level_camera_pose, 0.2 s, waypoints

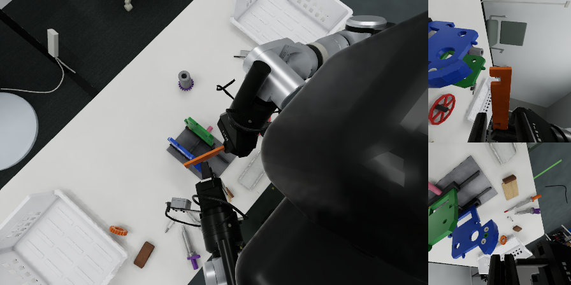R 34 658 116, -29 86 -42, 37 -30 -88, 6. L -16 650 55, -22 28 93, -19 -95 24, 33. Camera 932, 0 98 19, 100 0 0
R508664279471586458537470412006 L496662264478528593481405524033

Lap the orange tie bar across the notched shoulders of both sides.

R509664279471586458537470412000 L496662262478528593481405524033
